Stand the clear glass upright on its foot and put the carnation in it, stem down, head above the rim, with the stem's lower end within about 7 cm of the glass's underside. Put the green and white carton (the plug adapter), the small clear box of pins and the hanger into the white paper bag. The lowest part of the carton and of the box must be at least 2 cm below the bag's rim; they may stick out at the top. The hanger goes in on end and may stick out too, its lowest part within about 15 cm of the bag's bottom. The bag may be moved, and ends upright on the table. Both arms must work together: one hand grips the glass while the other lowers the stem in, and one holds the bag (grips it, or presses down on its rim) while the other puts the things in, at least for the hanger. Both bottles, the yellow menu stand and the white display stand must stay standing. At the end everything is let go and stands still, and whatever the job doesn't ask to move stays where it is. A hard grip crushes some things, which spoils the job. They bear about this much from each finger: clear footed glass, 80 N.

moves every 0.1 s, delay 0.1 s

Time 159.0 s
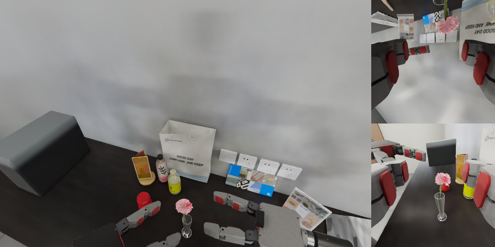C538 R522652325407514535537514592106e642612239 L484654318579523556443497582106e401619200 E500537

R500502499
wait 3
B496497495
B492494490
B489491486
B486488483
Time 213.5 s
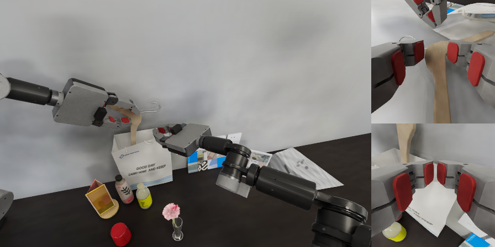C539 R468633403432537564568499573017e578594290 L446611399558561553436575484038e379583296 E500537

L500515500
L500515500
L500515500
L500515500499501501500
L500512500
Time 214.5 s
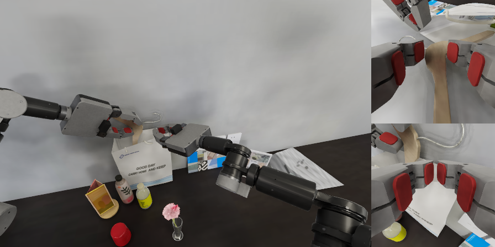C539 R468633403432537564568499573017e578594290 L446625399558562553435574484038e380590293 E500537

L500513500
R500501500 L500512500
L500508500
L500507500
L500508500
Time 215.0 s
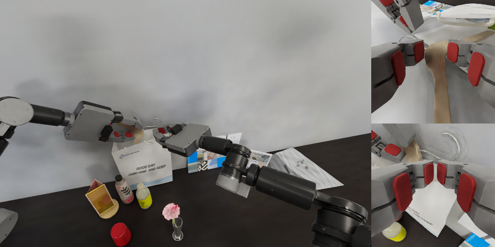C539 R468633403432537564568499573017e578594290 L446630399558562552435574484038e380593292 E500537

L500509500
L500508500
L500507500
L500506500
L500506500
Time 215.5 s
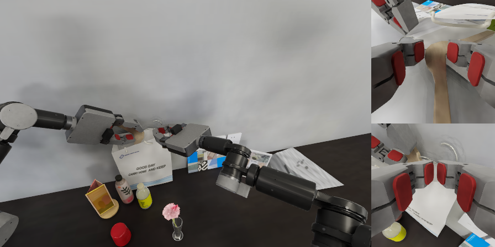C539 R468633403432537564568499573017e578594290 L446634399558562552435574484038e380595291 E500537

L500505500
L500505500
L500504501
L500504500
L500503500
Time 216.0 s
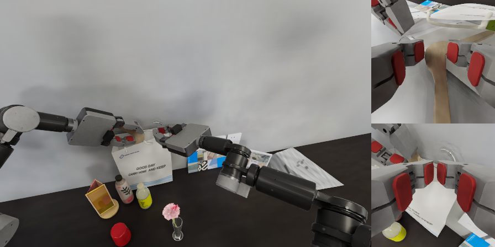C539 R468633403432537564568499573017e578594290 L446637400558562552435574483038e380596291 E500537

L501503500
L500503500
L500503500
L500503500
L500502500
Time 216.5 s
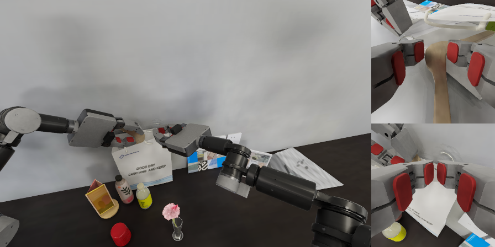C539 R468633403432537564568499573017e578594290 L446638400558562552435574484038e380596290 E500537

L500502500
L500503500
L500503500
L500502500
L500502500
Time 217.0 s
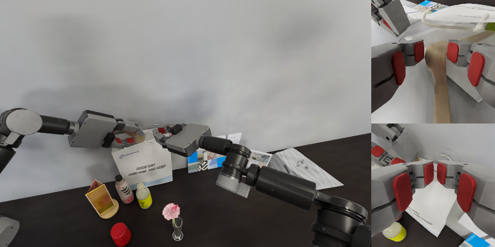C539 R468633402432537564568499573017e578594290 L446639400558562552435574484038e380597290 E500537

L500503500
L500502500
hold
hold
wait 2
L500499500500500501525
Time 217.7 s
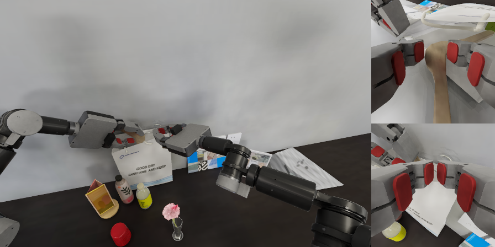C539 R468633402432537564568499573017e578594290 L446639400558562552435575484038e380597290 E500537

L500497500500500501525
L501496500500500500507
L500496501
L495492493
L490487484500500500505
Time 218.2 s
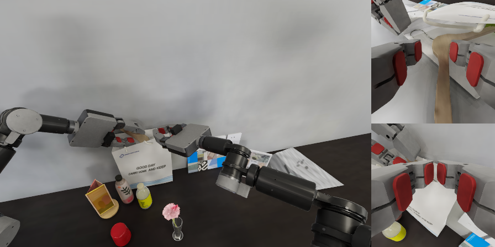C539 R468633403432537564568499573017e578594290 L445637399558562553435574484062e379596290 E500537

L488475481
L487463481
L493475490
L498493498
hold
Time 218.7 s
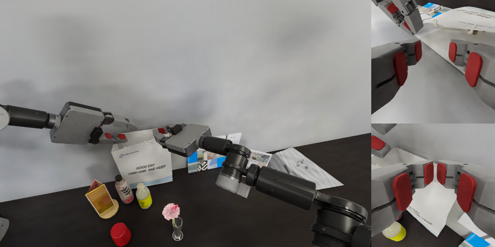C539 R468634402432537564568499573017e578594290 L440626392558562553435574484057e375596288 E500537

L500500500500500500505
hold
hold
L499500500500500500505
hold
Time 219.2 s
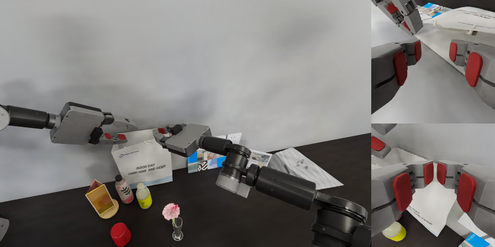C539 R468634402432537564568499573017e578594290 L440626392558562553435574484061e375596288 E500537

hold
hold
hold
hold
hold
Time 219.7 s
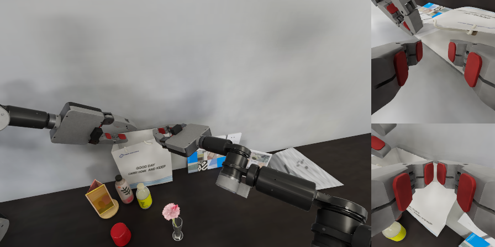C539 R468634402432537564568499573017e578594290 L440626392558562553435574484059e375596288 E500537

hold
hold
hold
hold
hold
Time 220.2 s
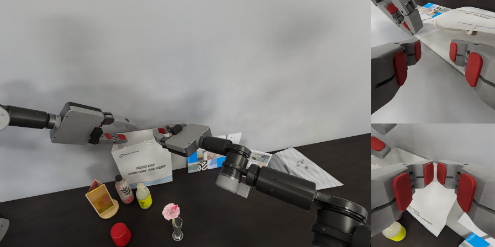C539 R468634402432537564568499573017e578594290 L440626392558562553435574484057e375596288 E500537

hold
hold
hold
hold
L500500500500500500505
